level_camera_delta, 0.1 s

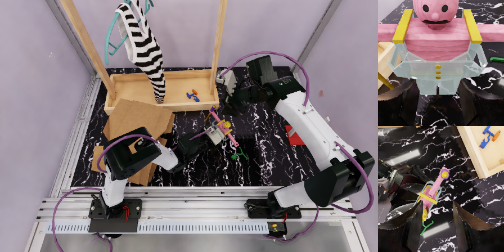R 123 605 429, -66 69 30, 36 -6 93, 42. L 110 768 417, 78 12 62, 57 30 -77, 54. Camera 853, -1 86 51, 100 2 0

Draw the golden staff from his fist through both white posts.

R495494512503510509499 L502491498501501497460
